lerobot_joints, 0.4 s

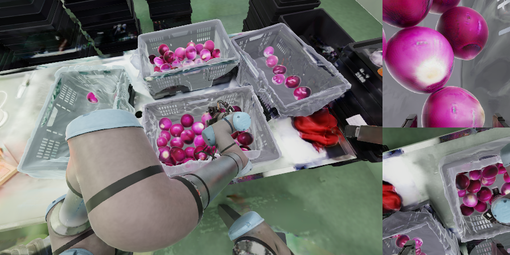R joints 45 -126 111 -93 -70 -41, 374 -365 558, 47 3 -88, 1 100 4, 88. L joints 35 -42 90 -134 -57 14, 610 -77 79, 41 35 -84, 82 26 51, 87. Camera 256 -14 835, 36 5 -93, 7 -100 -3
{"right_j1.pos": 44.6, "right_j2.pos": -126.0, "right_j3.pos": 110.8, "right_j4.pos": -93.4, "right_j5.pos": -69.6, "right_j6.pos": -40.5, "right_grip.pos": 100, "left_j1.pos": 35.5, "left_j2.pos": -42.2, "left_j3.pos": 89.9, "left_j4.pos": -134.3, "left_j5.pos": -57.2, "left_j6.pos": 13.9, "left_grip.pos": 100}

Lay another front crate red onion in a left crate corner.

{"right_j1.pos": 44.6, "right_j2.pos": -126.0, "right_j3.pos": 110.8, "right_j4.pos": -93.4, "right_j5.pos": -69.6, "right_j6.pos": -40.5, "right_grip.pos": 100, "left_j1.pos": 36.6, "left_j2.pos": -39.6, "left_j3.pos": 89.6, "left_j4.pos": -136.9, "left_j5.pos": -57.0, "left_j6.pos": 15.2, "left_grip.pos": 54}
